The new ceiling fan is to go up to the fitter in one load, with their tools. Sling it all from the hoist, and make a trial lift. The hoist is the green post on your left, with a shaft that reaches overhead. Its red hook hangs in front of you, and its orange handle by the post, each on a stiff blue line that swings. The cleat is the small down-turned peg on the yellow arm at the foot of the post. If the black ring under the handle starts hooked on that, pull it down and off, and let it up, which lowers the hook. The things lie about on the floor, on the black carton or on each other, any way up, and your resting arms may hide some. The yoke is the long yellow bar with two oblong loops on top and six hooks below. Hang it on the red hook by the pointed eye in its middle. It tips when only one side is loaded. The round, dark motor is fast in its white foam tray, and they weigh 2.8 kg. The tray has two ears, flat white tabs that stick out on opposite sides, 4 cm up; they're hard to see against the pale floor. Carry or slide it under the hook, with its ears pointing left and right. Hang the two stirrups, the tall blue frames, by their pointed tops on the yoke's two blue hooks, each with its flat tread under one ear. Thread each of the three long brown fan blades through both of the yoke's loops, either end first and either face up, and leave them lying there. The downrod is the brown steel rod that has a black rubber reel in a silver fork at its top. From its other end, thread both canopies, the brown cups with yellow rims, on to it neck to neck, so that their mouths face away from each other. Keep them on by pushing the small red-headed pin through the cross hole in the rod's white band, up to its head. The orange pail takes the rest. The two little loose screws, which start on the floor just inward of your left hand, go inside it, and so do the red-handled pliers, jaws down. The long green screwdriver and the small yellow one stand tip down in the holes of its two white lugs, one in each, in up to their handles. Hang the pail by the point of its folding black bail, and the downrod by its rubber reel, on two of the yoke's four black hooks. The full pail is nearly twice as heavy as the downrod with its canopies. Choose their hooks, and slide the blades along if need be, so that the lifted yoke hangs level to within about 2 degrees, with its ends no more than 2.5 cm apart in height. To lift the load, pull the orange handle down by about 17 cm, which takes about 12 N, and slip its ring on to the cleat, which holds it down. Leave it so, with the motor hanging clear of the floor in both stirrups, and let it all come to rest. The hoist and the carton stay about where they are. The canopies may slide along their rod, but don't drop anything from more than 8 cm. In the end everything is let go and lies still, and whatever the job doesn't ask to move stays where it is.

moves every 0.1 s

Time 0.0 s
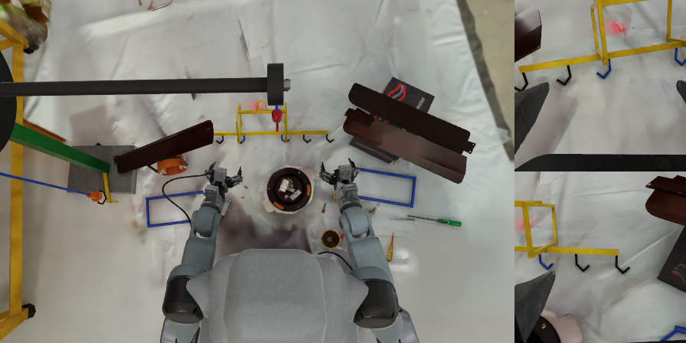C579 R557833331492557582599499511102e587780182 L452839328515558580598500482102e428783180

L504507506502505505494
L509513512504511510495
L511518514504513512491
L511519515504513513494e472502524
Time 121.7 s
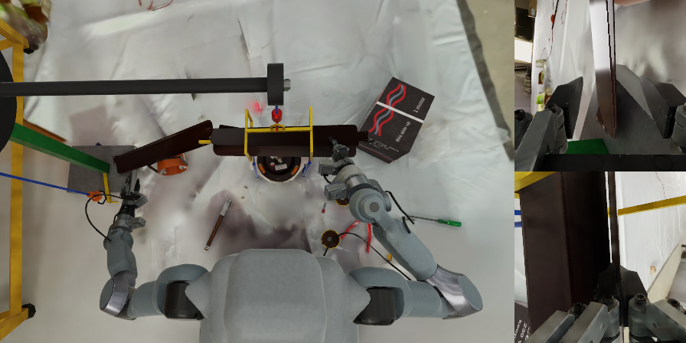C579 R544783338478552582496415553002e623763212 L344865320497537593528590465049e387769206

R494499503493501499499
R497498503497500500499e489513512
R499499502e491511500
R502501501
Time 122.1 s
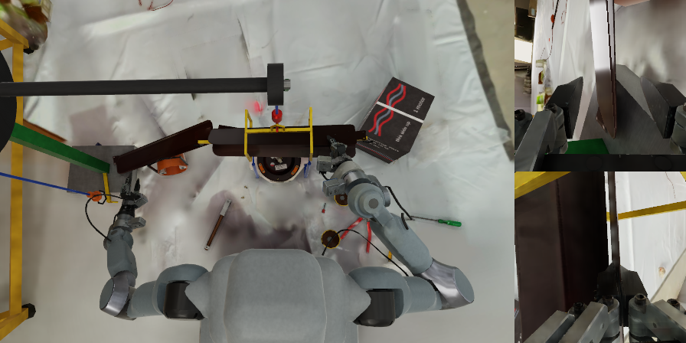C579 R542783339477557579496418557002e620767217 L344865320497537593528590465049e387769206

R502500501
hold
hold
hold
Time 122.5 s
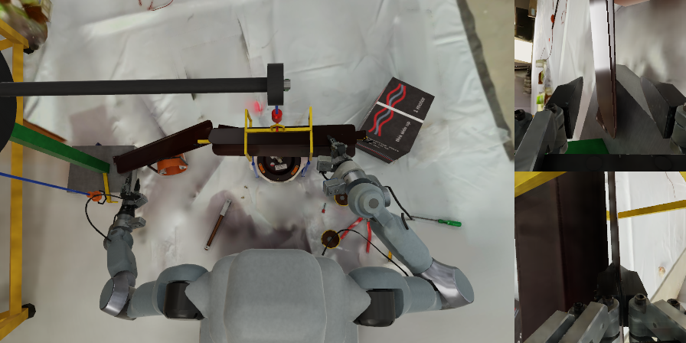C579 R542782339478557579496418557002e620767217 L344865320497537593528590465049e387769206

R501501501499501500515
R501500501500501500515
R500500500500500500512
R500502499
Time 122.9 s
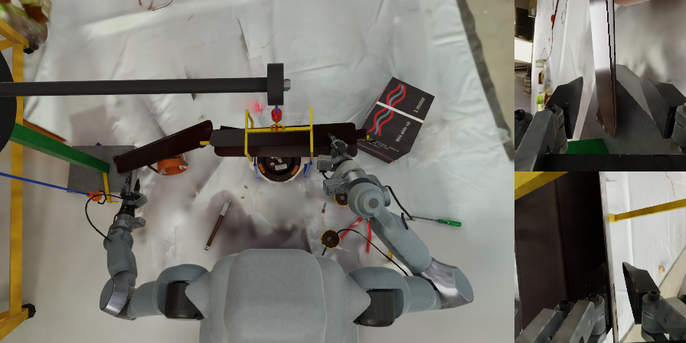C579 R542782339478556580497418557016e620767218 L344865320497537593528590465049e387769206

R500502499
hold
hold
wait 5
R500495493
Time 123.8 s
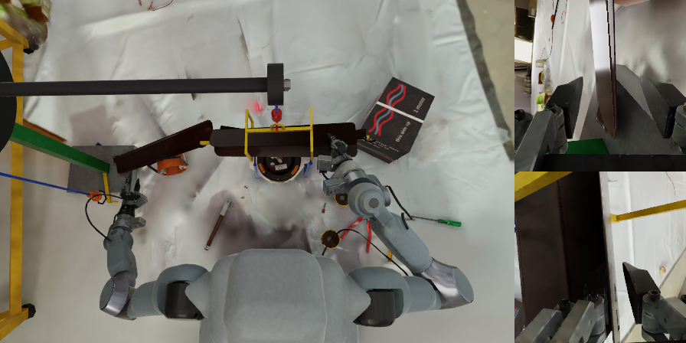C579 R542782339478557579496418557016e620767218 L344865320497537593528590465049e387769206

R500489486
R499484483e491509487
R498484483e486515485
R498492484
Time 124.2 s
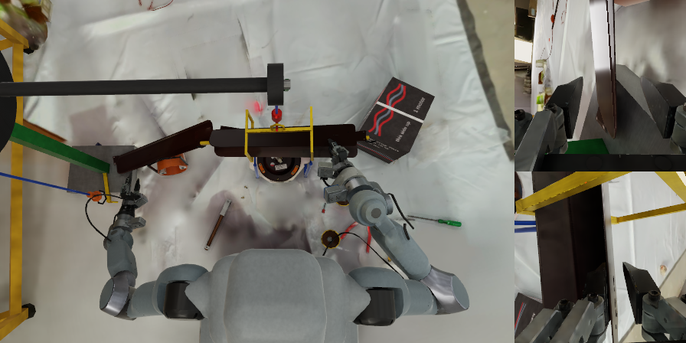C579 R542778332478557579496419558016e617769212 L344865320497537593528590465049e387769206

R499499485
R500508484e485509470
R500505490e491506481 Le500500500
R499502495e506494497 Le500500500
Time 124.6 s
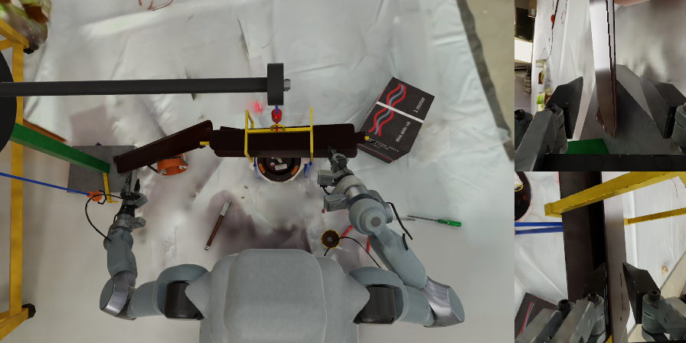C579 R542781327478557579496419558016e615770205 L344865320497537593528590465049e387769206

R500497501e514487507 Le500500500
R499498500e514487507 Le500500500
R499498500
hold
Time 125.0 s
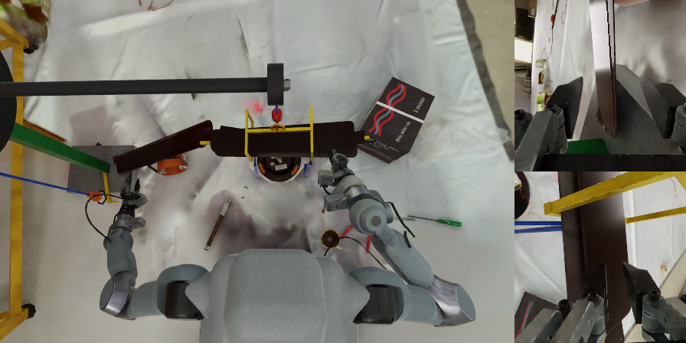C579 R543780328478557579496419558016e619766206 L344865320497537593528590465049e387769206

hold
hold
hold
hold
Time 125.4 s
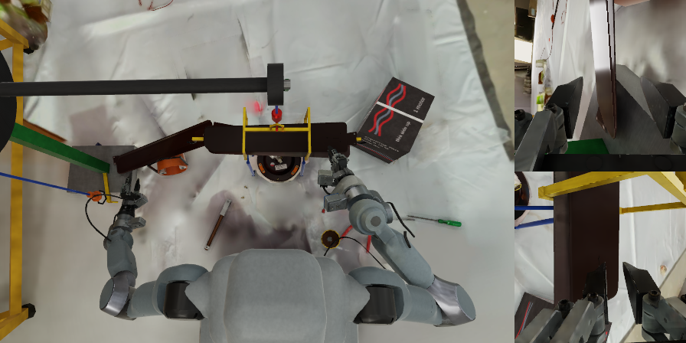C579 R542780327478557579496418558016e619766206 L344865320497537593528590465049e387769206

hold
hold
hold
hold
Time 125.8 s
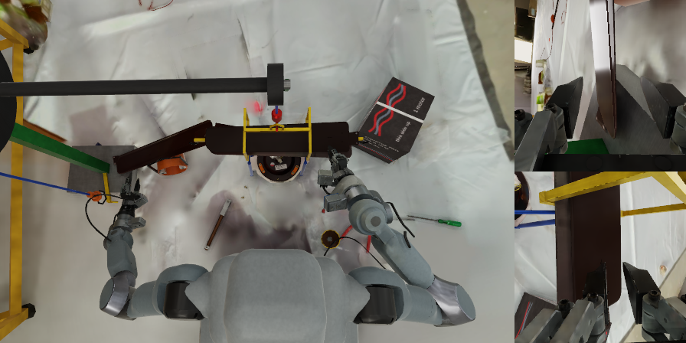C579 R542780327478557579496418558016e619766206 L344865320497537593528590465049e387769206

hold
hold
hold
hold
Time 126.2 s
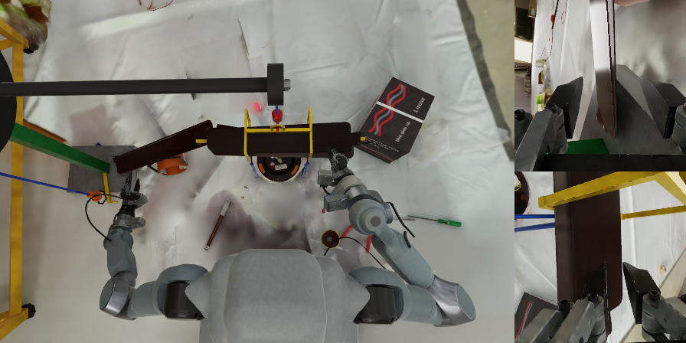C579 R542780327478557579496418558016e619766206 L344865320497537593528590465049e387769206

hold
hold
hold
hold
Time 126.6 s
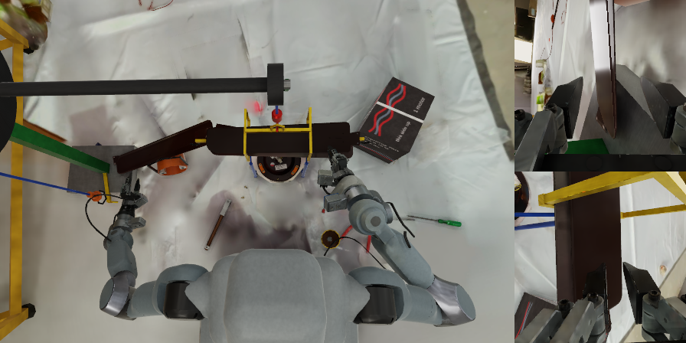C579 R542780327478557579496418558016e619766206 L344865320497537593528590465049e387769206

hold
hold
hold
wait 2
R505501501e501498497
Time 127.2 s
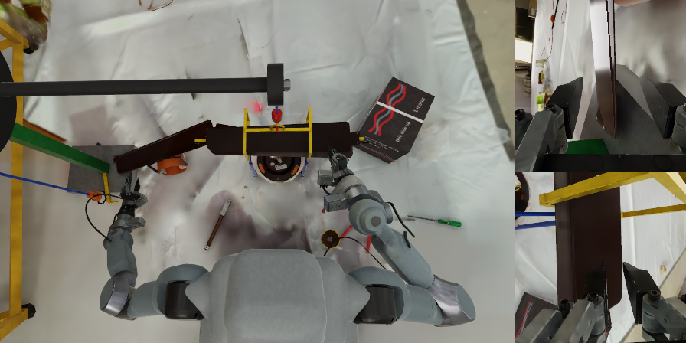C579 R542780327478557579496418558016e619766206 L344865320497537593528590465049e387769206

R516502501e502493486
R530504501e504488474
R538504500e504483470
R537502500e504483473
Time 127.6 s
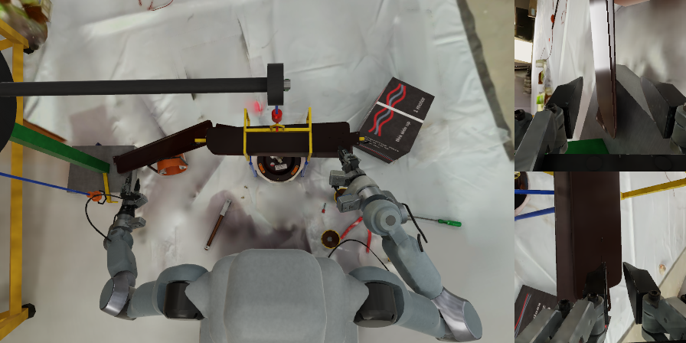C579 R552780327477556579496418557016e621761197 L344865320497537593528590465049e387769206

R527501500e503487482
R514501500e502494493
R505501499
hold
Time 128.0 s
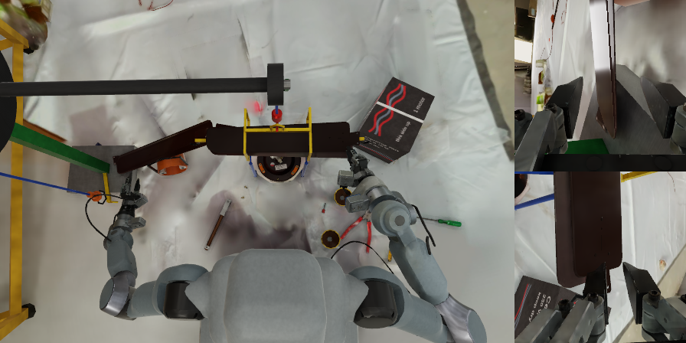C579 R557780327478557579496418557016e620758192 L344865320497537593528590465049e387769206

hold
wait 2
R507504491497503506509
R513508483494507513509
R519509480493509515515
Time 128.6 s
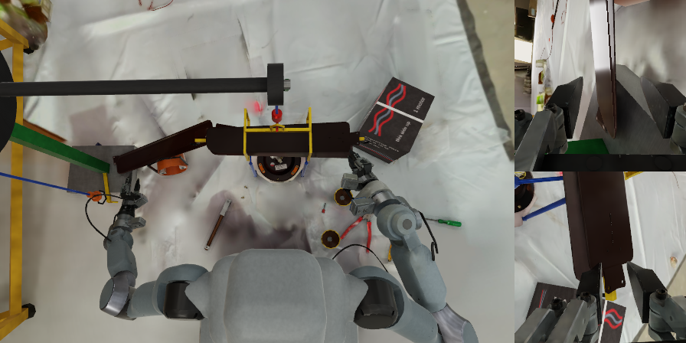C579 R560782322475558578510422561025e615759184 L344865320497537593528590465049e387769206

R519509480493509515510
R519514479494509515515
R517519477494509515510
R515525476494509514515
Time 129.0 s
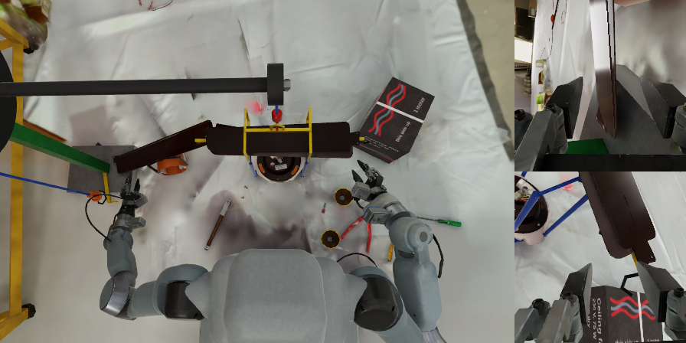C579 R565787313471558576534432565042e601761169 L344865320497537593528590465049e387769206

R513527477495508514510
R509521483496506510506
R508523484496506508510
R505526482497506510509
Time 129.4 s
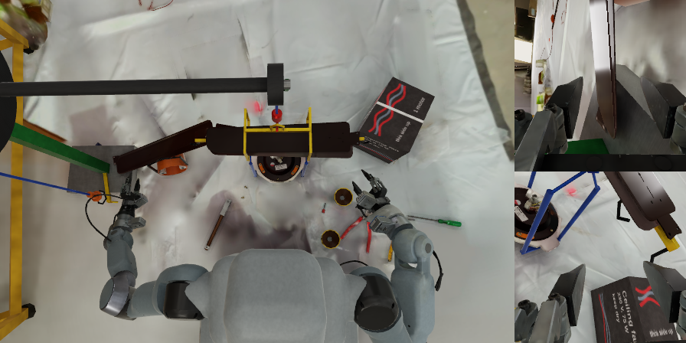C579 R568795306468556577549441564055e590759159 L344865320497537593528590465049e387769206

R506530480496506510507
R505532481496505510510
R504533482497505510508
R505537481496506510505
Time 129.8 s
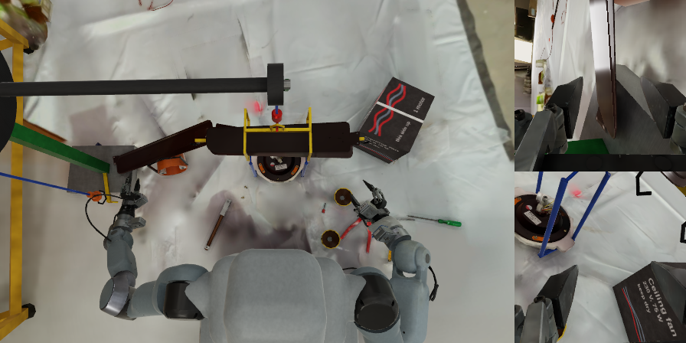C579 R569807299466554577562451562066e581756153 L344865320497537593528590465049e387769206

R504537483497506510509e497491492
R505538485497505510508e504492496
R504540484496504510505
R506539487497504509507
